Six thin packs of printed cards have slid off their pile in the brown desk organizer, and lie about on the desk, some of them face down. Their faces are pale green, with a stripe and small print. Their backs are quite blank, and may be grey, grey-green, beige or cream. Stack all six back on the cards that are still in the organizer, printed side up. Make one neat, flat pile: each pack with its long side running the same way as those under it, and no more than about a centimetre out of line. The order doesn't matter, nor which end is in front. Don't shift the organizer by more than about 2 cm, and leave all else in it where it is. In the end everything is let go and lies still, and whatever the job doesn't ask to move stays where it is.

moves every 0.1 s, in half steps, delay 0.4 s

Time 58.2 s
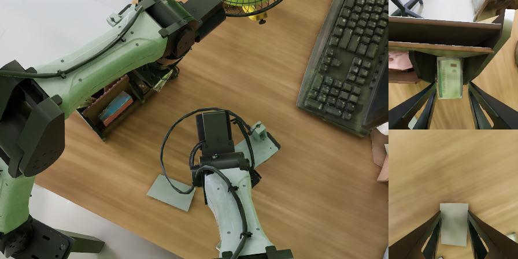C575 R524734294526594520565499424048 L483710342476594523567500574056

R478396506557524567500 L541430442497504398500
R472420500558522573500 L551432460502510391500
R463430507563514577500 L556442466506520390500
R461422520570510578500 L561442465511528390500
R461408529579502577500 L566432467518538391500
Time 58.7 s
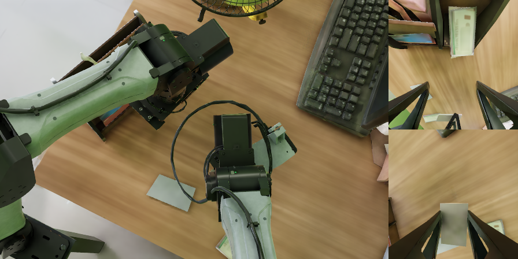C575 R525717293515593534557521420048 L491705322501599515567488573084

R460396534586494573500 L566418467527544390500
R459384533590484568500 L564408468535548392500
R458372531596474563500 L558402465542552393500
R460362527594464552500 L554396462549556396500
R462356522596458542500 L548392459555558399500
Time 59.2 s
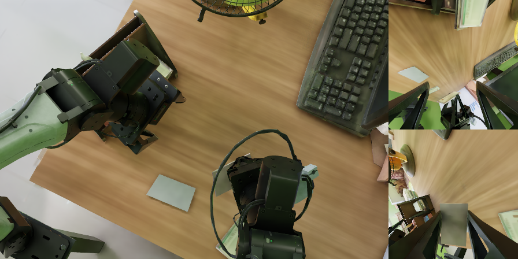C575 R524710290487576563526564428048 L492701311555583510557455569084

R463356516589454527500 L546386455563560404500
R463366507581452516500 L541384451569560407500
R465378499567456505500 L543390450570556416500
R468392493558462497500 L541400447569552424500
R472416488543470494500 L551406448563542436500
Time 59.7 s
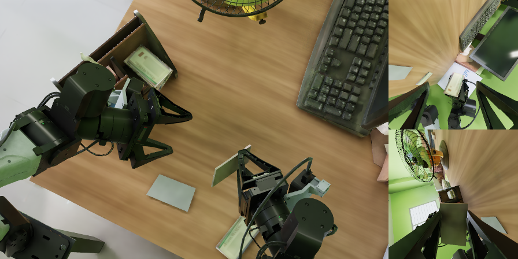C575 R522699293463534587500593463048 L497697303590545499540421548084

R477438488531478494500 L558414444554534446500
R481456488520484495500 L552426454541522458500
R485464490516488496500 L545430474532512468500
R488470491513490495500 L527436491526504473500
R489472493511490496500 L515446498521500476500
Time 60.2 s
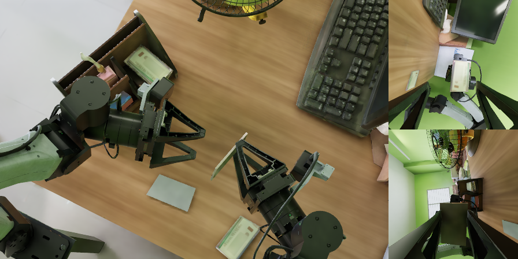C575 R520687295448507585497599490048 L505690296597513480517403517084

R492474493511492496500 L509456500519500480500
R495478496510496497500 L508460498515500482500
R499482498508498498500 L507460496515500482500
R500488500 L507460496515500482500
R501496502 L508462498514500485500
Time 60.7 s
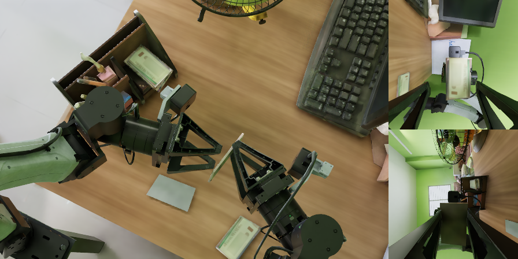C575 R518684294444503583498600495048 L511686291596507473509401507084

L505462497514500485500
L505462497514500485500
L505464497513502486500
L510468494511500487500
L514474492508500491500
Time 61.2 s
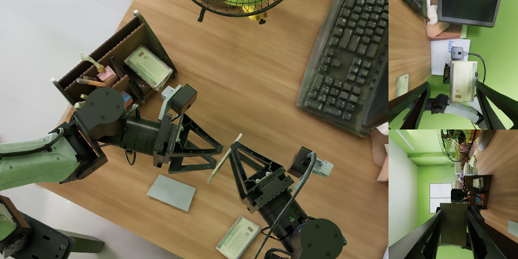C575 R517682293442501582499600499048 L512686291596506473508401506084

L515486489504500495500
L514492492
L508496498
hold
hold
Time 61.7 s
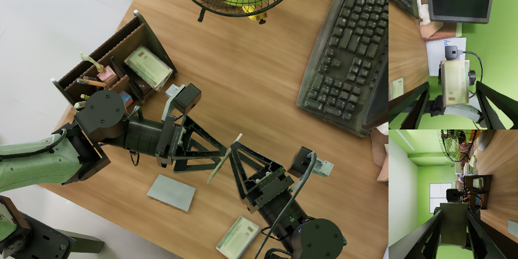C575 R517682293442500582499600499048 L514682289596502473503400501084

hold
hold
L500500500500500500460
L500500500500500500460
L500500500500500500477
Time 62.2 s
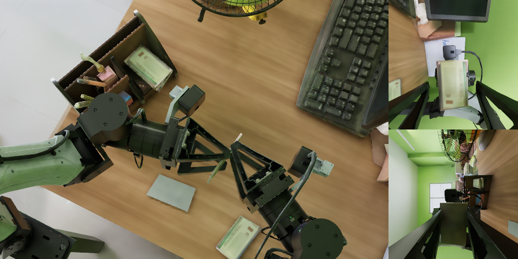C575 R517681293442500582499600499048 L515681289596502473502400501084

L500502500500500500494
L500502500500500500494
L500502500500500500494
R502500499498500501529 L500502500500500500504
R502500499498500501529
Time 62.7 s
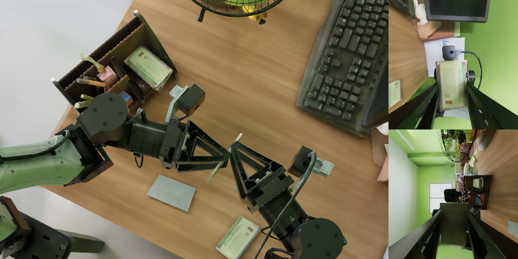C575 R517681293443500582499600499048 L515681289596501473501400500048

R500500500498500501519 L486504503497498502500
L471504510496496505500
R512502489 L457510522484486516500
R524502477 L445514533473476529500
R528512461502498487500 L451524539461468545500
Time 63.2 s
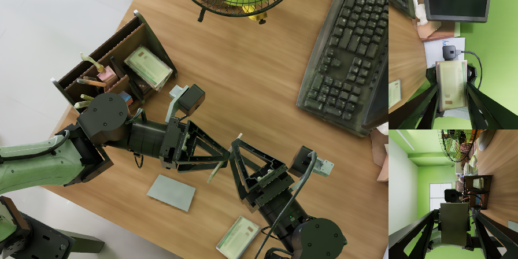C575 R518681293443500582499600499076 L515681289596501473501400500048

R519524445505494476500 L461542545449460559500
R481544451507488457500 L469562550442452572500
R450566462505484444500 L470568556442446579500
R423584475500476431500 L463574556446444586500
R421594483497476421500 L456576553449444592500
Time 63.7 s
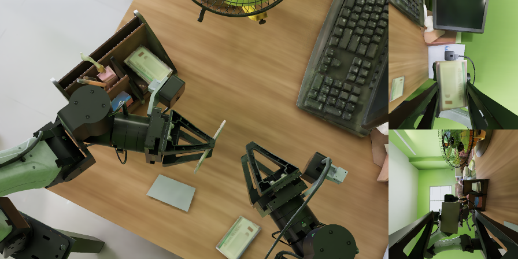C575 R524681291447501585501600499076 L509679293598508484510401508048

R432594490495472415500 L449580548453444596500
R441586494498470411500 L445588541458446600500
R449582492500464410500 L436592537463448604500
R452582488498458411500 L428586534469450607500
R458580487497452414500 L422578533476452608500
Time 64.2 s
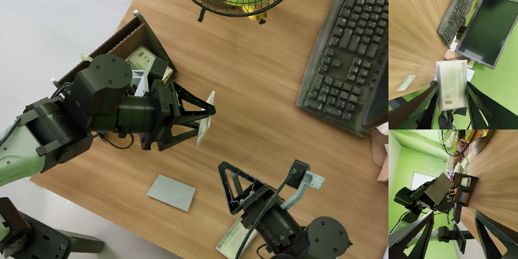C575 R514689286441518579536593506076 L508681306589545507539416538048

R460574486498448416500 L414570531483456611500
R462568485500442419500 L405566531490462612500
R464564481500438424500 L397560533495466611500
R467560482500434427500 L385556540499472607500
R468558479500432431500 L378548544499478599500
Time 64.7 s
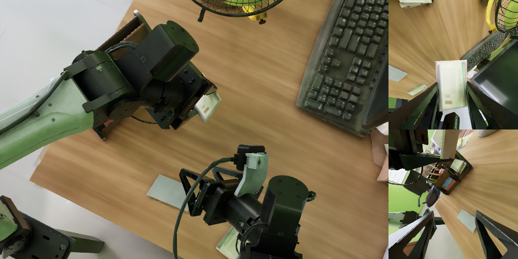C575 R503701287440549563574563522076 L507690318549585518562451562048

R469556478497428435500 L378538544499484579500
R471556477497426437500 L379528542497490559500
R475558477495426443500 L391516535496492541500
R476560474494426446500 L413510525495496531500
R482564473494432453500 L436512504493498525500
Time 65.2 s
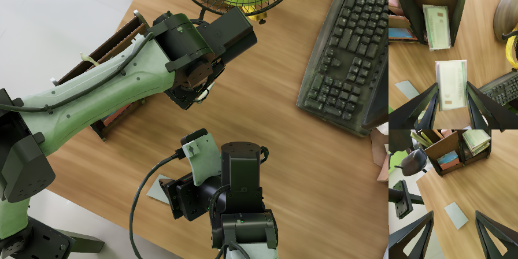C575 R494710287447574541580527554076 L501700330497597523568485571048

R485566474493438460500 L448512490492500523500
R492570474492452470500 L456514484491500521500
R496572477493462479500 L459512484490498519500
R500560479495476487500 L460510486492498518500
R498548485496484493500 L460510486492498518500
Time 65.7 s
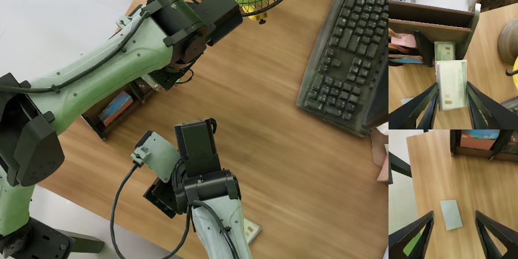C575 R488719287461590521555504584076 L490702338483595525566492574048

R499534482496490498500 L463510484491498517500
R497528479495492499500 L471508486494498513500
R497524474493494500500 L480504493496498509500
R497522474492494498500 L487504498496498505500
R499522473490494499500 L489510509
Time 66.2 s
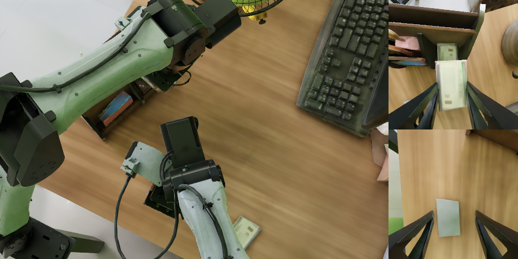C575 R488729287469594514540499592076 L488703338479595524567496574048

R498522471490494499500 L489516518
R499522470490494499500 L488528523
R499518473491496500500 L491536528
R497514483494496501500 L498538529
R497510490 L502536529504502495500
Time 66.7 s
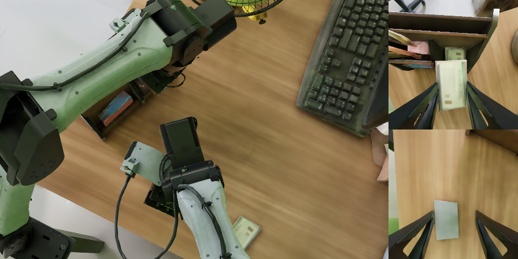C575 R487730288469594515539498592076 L484704337474594521567502575048

R497510495 L507530524506504494500
R495510496 L509528520506504494500
R495506499 L511520519505502493500
R495502499 L513514518505502493500
R495500499 L513510515505502493500
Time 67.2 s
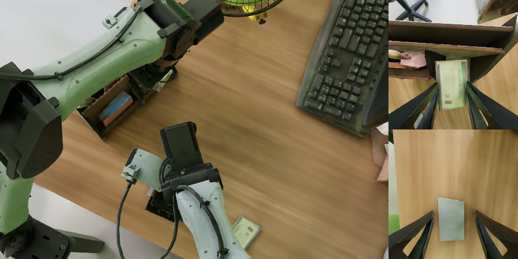C575 R488733284470595511537501593076 L479710340472594519566505575048

R496500498 L513508511504502495500
R496500498 L512506509504502495500
R496500498 L514504508504502495500
R496500498 L512504509504500495500
R496500498 L510504506
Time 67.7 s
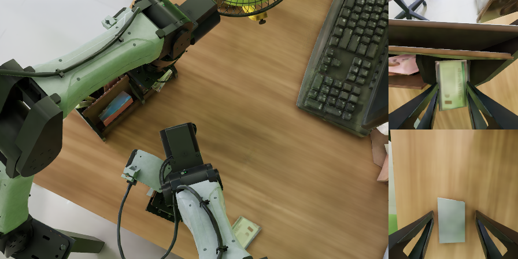C575 R488734284470595511537501593076 L479713342473594520566504575048

L506504503
L505502501
hold
hold
hold
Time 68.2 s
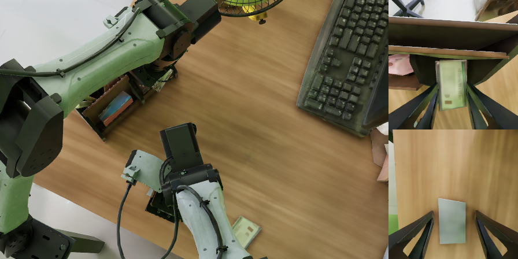C575 R487734284469594511537501593076 L480713343474594521566501575048

hold
hold
R500502500499500498465 L500498500499500498514
R502502499499500498465 L500498500500500500508
R502502499499502498481
R502502499500502500495
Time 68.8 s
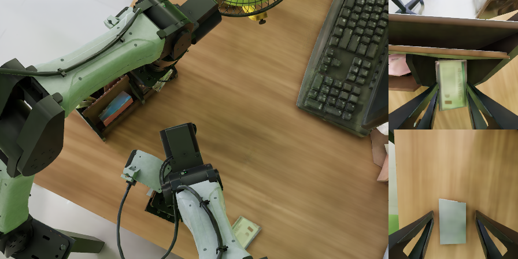C575 R487734284468594511537502593076 L480714343474594521566501575048

R502502499499502498495
R502502499499500498495
R502486499499500498505
R502470499
R505436501501514506500 L503484498
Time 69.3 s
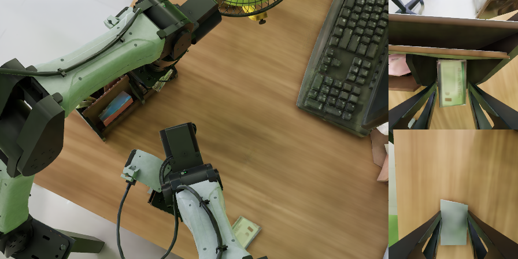C575 R487734285468594511537501593047 L480714343474594521566501575056

R510402506503528514500 L508468493
R517382518510550529500 L532454470
R521380525512568541500 L555448443
R528404521508578551500 L573452410494500481528
R526426513504580555500 L574456391489498460528
R523436517502578561500 L548460399484498436515
R520432528507578565500 L540446417487500413500
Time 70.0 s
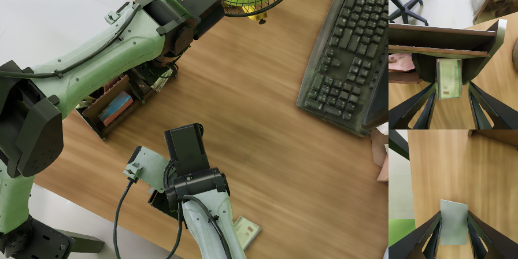C575 R489724284465592516549504587047 L483709342476594523566499575056

R523426535510576570500 L540438438494506397500
R524422537514572573500 L551440452499514390500
R527416540513568575500 L560448459504524390500
R529412539515564579500 L565446461510534388500
R532406539515560583500 L569436460517542389500
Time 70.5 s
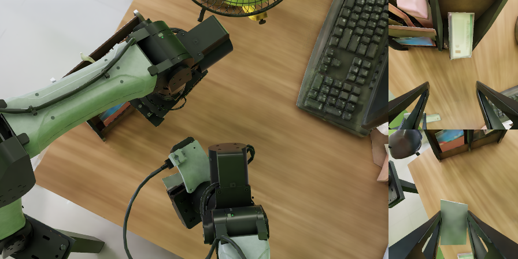C575 R495715283453582534579522557047 L491704325494598517567491573083

R533402538516556585500 L569424460524548389500
R538396538517548587500 L568412461534552391500
R540390537518544589500 L562408460540556392500
R545384534519536590500 L555402455549560396500
R547378531520530592500 L551394452554564398500
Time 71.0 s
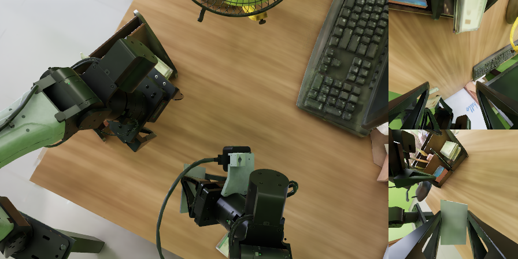C575 R502707286445557560578562513047 L491700312554583512556454569083

R547376526521520585500 L546388448564566402500
R544382521519512577500 L542386444568566406500
R532392516518504556500 L542394441570562416500
R524404509520500539500 L540402438570558425500
R514424504521498520500 L549408440563546436500
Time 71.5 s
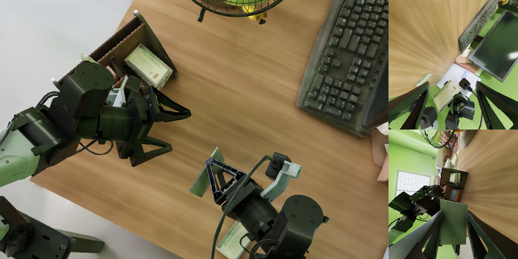C575 R511697290444527578533594491047 L496697304589545501539421548083

R508440502518500508500 L556418436555538448500
R505452501519500501500 L550432446542526460500
R505460501517502497500 L542436465534516467500
R507464500518502495500 L525442483528508472500
R507468500517502493500 L513450490522504478500
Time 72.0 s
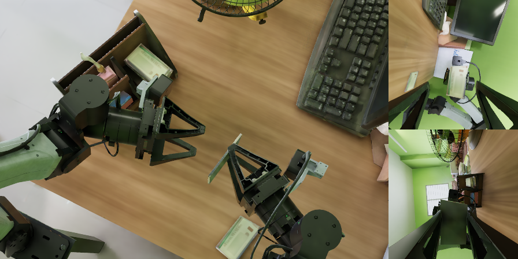C575 R517687293443507582499600490047 L504690298598514484517404520083

R507474500514502492500 L505458493519504480500
R505480501510502494500 L505460493518504483500
R503484501507502496500 L504460491518504483500
R503488501505502497500 L504462491516506484500
R503492501 L504464491514504485500
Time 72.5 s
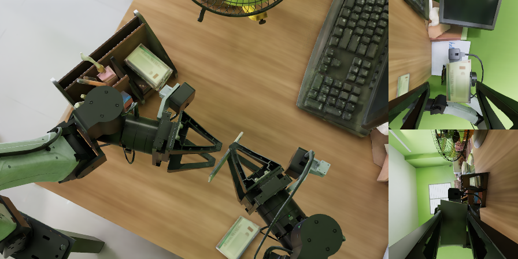C575 R517684293442503581497600494047 L511686292597507475509401508083

R504496502 L503470494513504486500
R502500503 L500478493508502491500
L500486496504502495500
L505494493
L512496489
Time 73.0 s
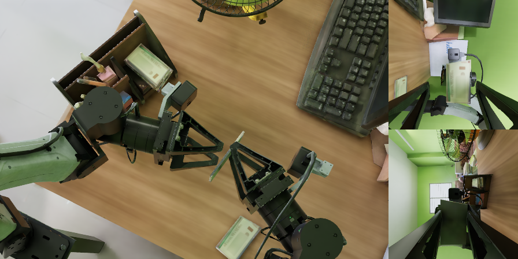C575 R517682293442501582499600498047 L512684291597504474505400504083

L514498488
L514500492
L509504500
L505506504
L503508505
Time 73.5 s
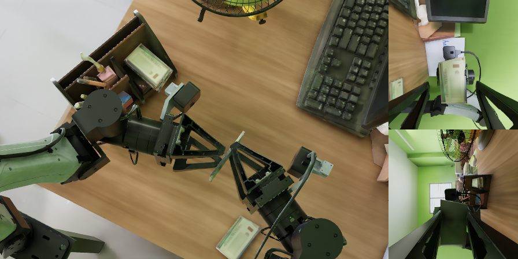C575 R517682293442501582499600498047 L513681290596501473501400500083

L503508505
L503508505
L503508505
L502508503
L502508503
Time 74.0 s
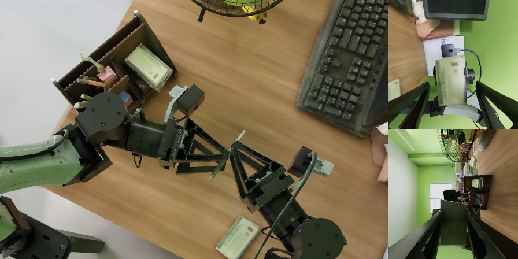C575 R518681293443501582499600498047 L515681288596501472501400500083

L501508502
L501508502
L500508500
L500506500
L500504500
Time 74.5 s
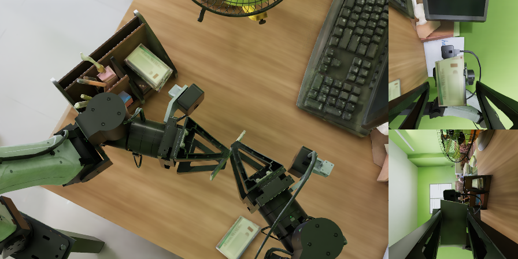C575 R518682293443501582499600498047 L515681289596501473501400500083

hold
hold
hold
hold
hold
hold
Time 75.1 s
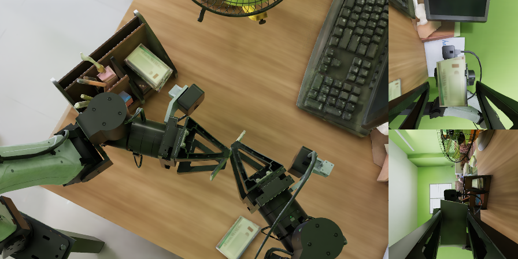C575 R518682293443501582499600498047 L515681289596501473501400500083

L500500500500500500460
L500500500500500500460
L500500500500500500477
L500502500500500500494
L500502500500500500495
